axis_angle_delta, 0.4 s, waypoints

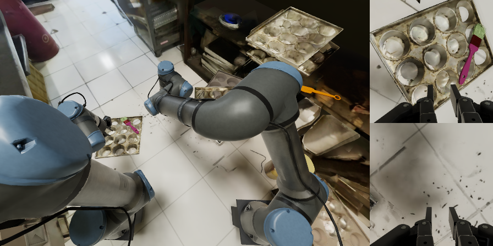R 593 130 206, -4 7 -100, -3 100 7, 23. L 386 429 261, 15 5 -99, 95 -28 13, 24. Camera 76 1 1005, 45 2 -89, 3 -100 -1

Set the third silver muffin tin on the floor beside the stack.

right position: -0.3 -15.4 10.4; rotation: 0.24 -0.77 0.59 9.1; gripper: 2.4
left position: 8.3 -10.5 7.8; rotation: 0.05 0.16 -0.99 20.1
